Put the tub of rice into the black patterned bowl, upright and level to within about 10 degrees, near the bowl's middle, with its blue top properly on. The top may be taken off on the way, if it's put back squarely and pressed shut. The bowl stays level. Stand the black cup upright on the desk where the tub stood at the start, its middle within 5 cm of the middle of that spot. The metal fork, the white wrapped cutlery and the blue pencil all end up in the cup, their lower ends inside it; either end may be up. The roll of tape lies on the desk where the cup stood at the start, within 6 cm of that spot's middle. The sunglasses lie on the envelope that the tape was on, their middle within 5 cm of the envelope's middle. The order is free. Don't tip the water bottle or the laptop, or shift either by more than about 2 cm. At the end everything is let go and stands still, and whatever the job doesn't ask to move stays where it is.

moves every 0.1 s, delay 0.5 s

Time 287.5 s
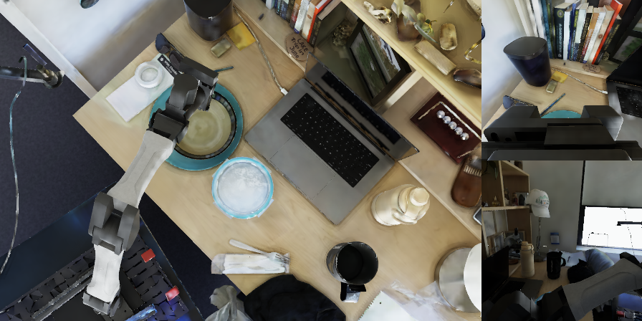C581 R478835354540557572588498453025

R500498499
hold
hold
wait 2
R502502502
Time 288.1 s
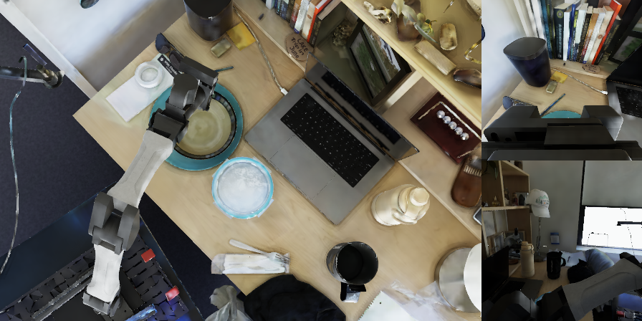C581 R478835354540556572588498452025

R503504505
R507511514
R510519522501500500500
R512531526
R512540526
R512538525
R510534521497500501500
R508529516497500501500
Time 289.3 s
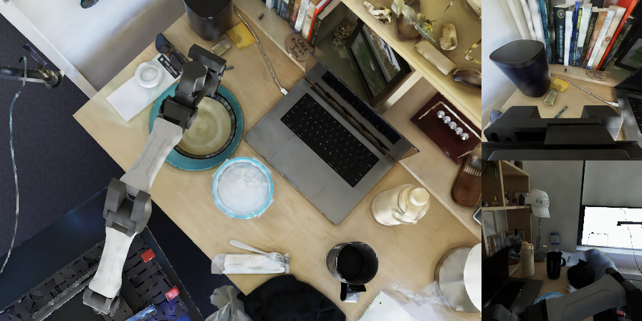C581 R484841367542552574588498452025

R500538498494500503500
R500540497494500503500
R500541498495500502500
R500538497495500502500
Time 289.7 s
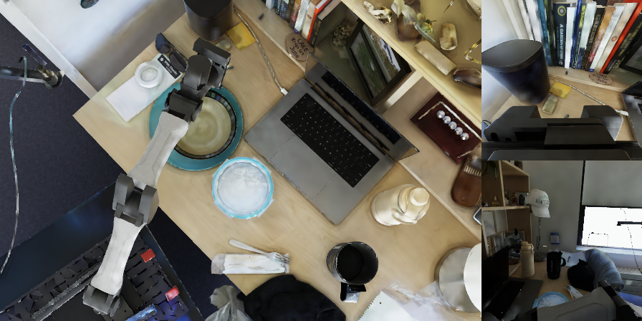C581 R487844373542550576588498452025

R500533498497500501500
R501527499
R501523499
R500521498
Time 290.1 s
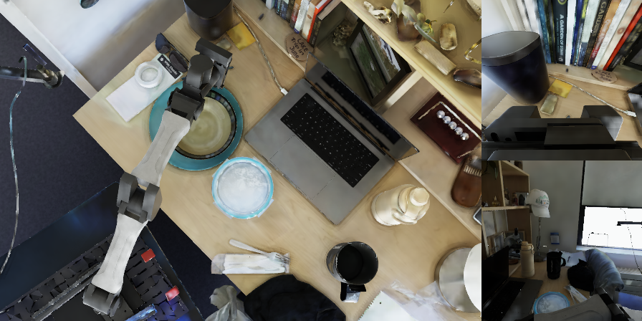C581 R487850375542551575588498452025

R500520498497500501500
R500521497497500501500
R500521497497500502500
R500517497497500501500
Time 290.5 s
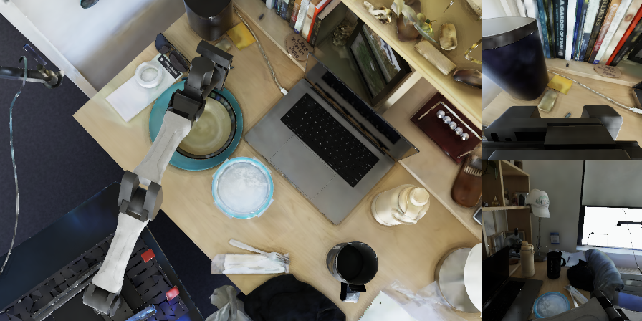C581 R487855374542553574588498452025

R500512497
R500504498
R500502498
R500502498
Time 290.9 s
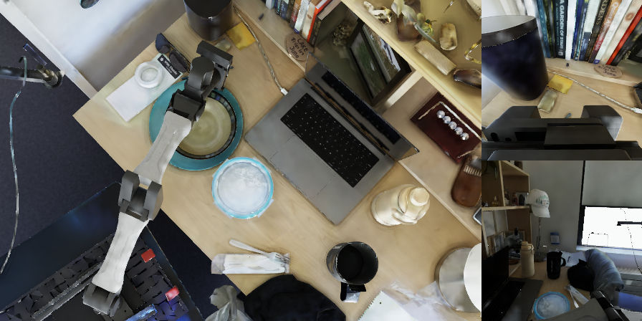C581 R487856375541553574588498452025

R500502498
R500502498
R500503498
R500502498
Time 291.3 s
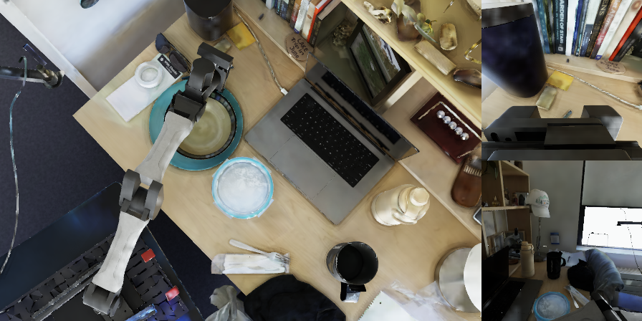C581 R487859374541554574588498452025

R499502499
R499502499
R499502499
R500502498
R500499499
R499496499
R497495501501503500500
R495494503502506499500
R493494505503511497496
R490494508505515496500
R487494510507517496493
R486494511507518496500
R485495509506515498500
R484495508505512499500
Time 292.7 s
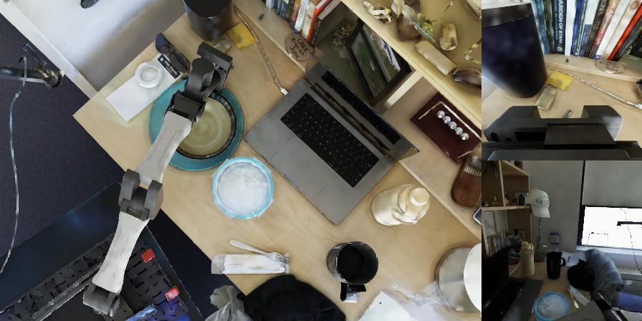C581 R487859374543553573587498450024

R484496506503507502500
R484497504501504503500
R487500503500502504500
R490502502500501503500
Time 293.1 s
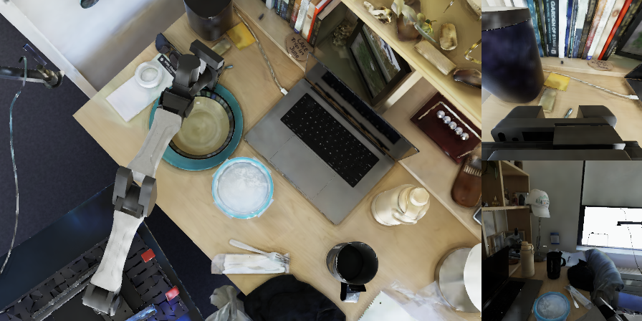C581 R485859376557549566578494437017

R491502503
R491501503
R492501503500499502492
R491501503500499502492
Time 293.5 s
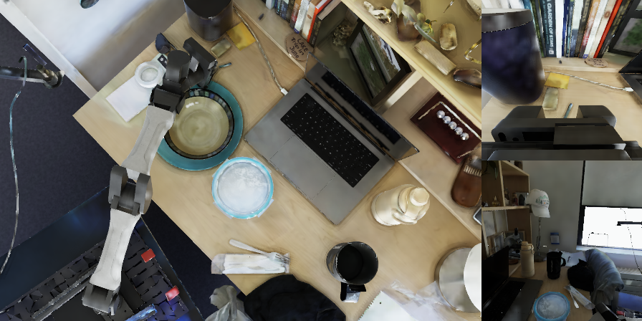C581 R482859376562548562572495431017

R492501502
R494501502
R494501502
R494501502
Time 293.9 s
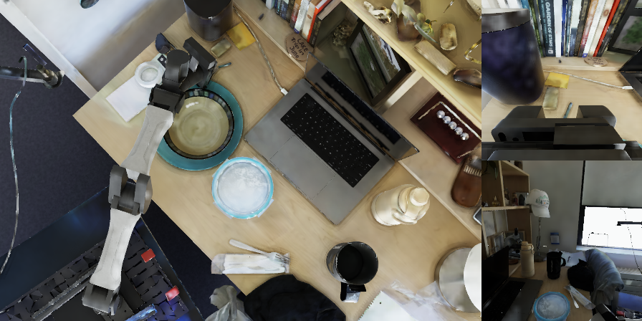C581 R481859376563548561572496430015

R495501502500499501492
R495501502500499500492
R496501502500499500495
R497501502500499500495
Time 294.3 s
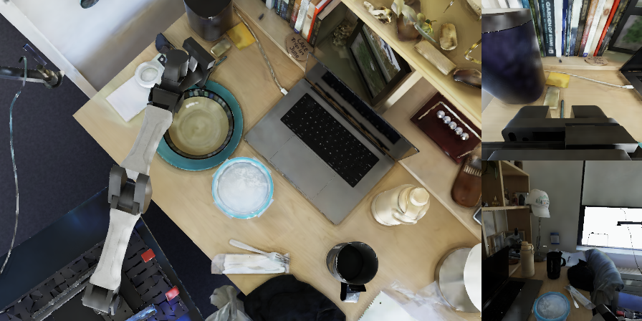C581 R481859376562549561571496430007

R499501501500499500495
R503499503502500498495
R506497505504500496495
R510495509507500494495
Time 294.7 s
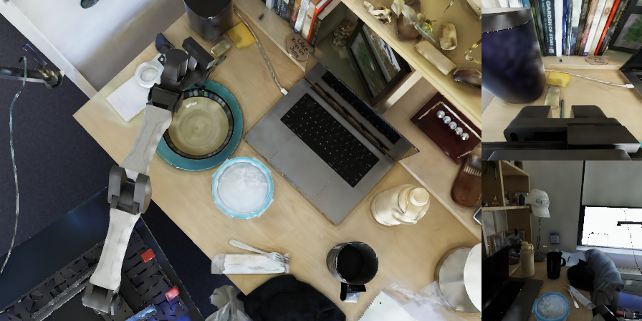C581 R480859376562549561571496430005

R514493513510500491495
R519491514511500489495
R523489514513501488495
R523484513512501488495
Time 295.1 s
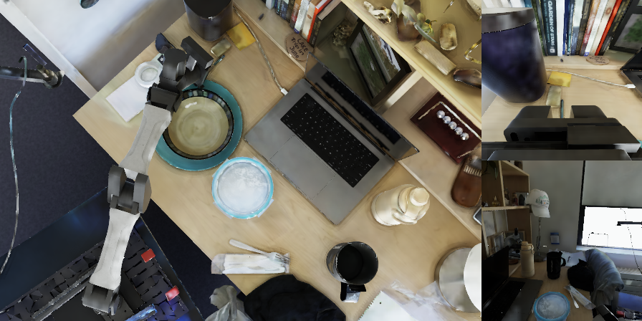C581 R479859377562549561572496430005

R522481511512502488495
R517472508510502490495
R512463507509502491495
R507453506509502493495
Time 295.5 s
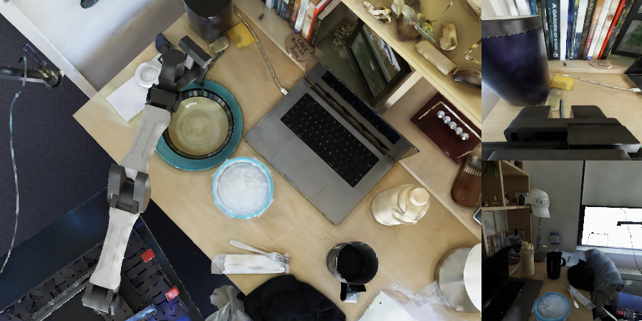C581 R480859380563542565573497432005

R504443506510502493495
R502430505510502493495
R500417505511502492495
R499403503512501492495
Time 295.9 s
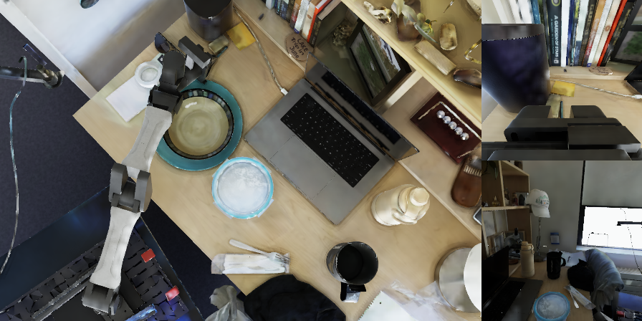C581 R482859383565534567573496432005

R498392502513501492495
R499387498513501492495
R503388493512502492495
R507397488510503493496
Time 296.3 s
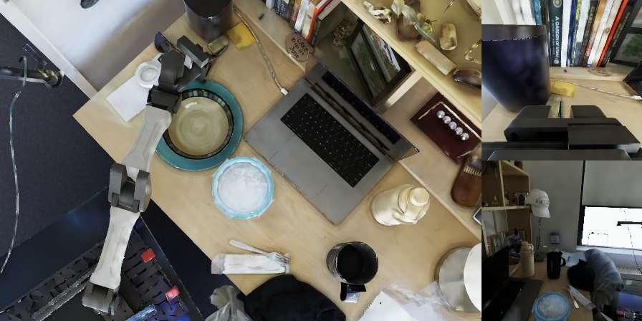C581 R481858383566534567572494431005

R509407485509504493496
R509425485507504494496
R509435487506504494496
R509444489506504495496
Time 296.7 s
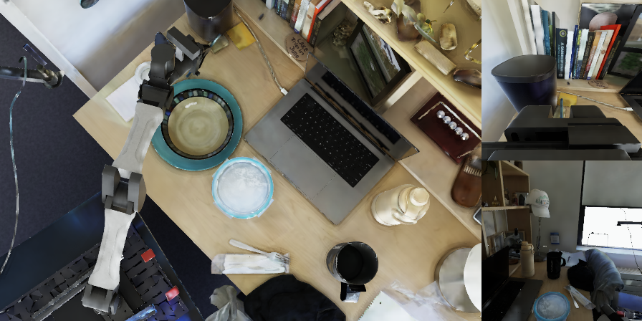C581 R478840385566528570574496433004

R509448490506503495496
R509450492508503495496
R509451492508503495496
R509451492508503495496
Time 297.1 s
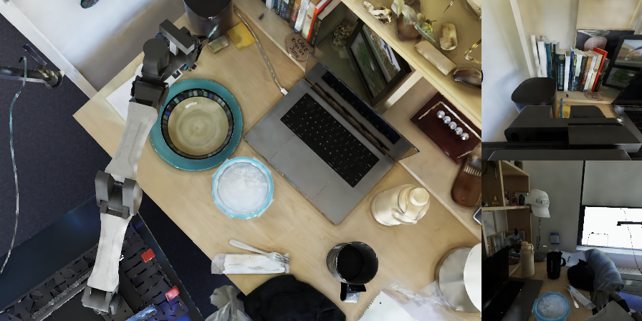C581 R477825383566524571574496433004

R509451492508503495496
R509453493508503496496
R508461495508503497496
R506476498506502498496
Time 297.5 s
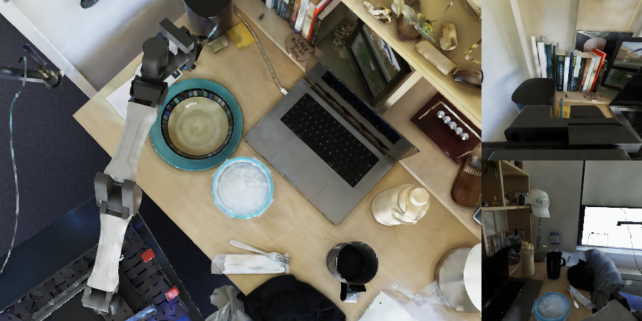C581 R477823382566525571574495433004

R504492500
R502505501
R501509501
R501509501
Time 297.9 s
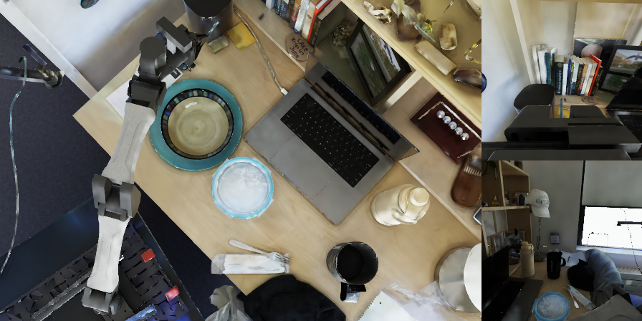C581 R478815381568521571573495432004

R501509501
R501509501
R501509501
R501509501
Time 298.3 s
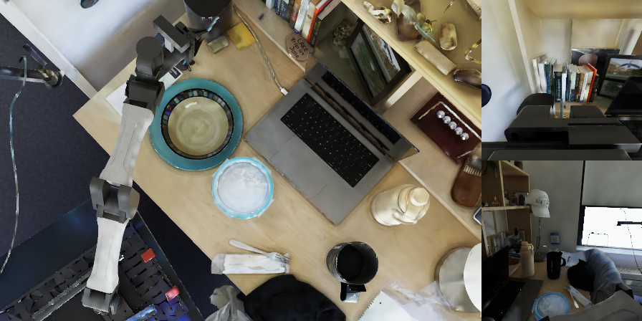C581 R478809381569515571572498431004

R501511501
R501513500
R501513500497500501496
R500511500
R500508500
R499505500
hold
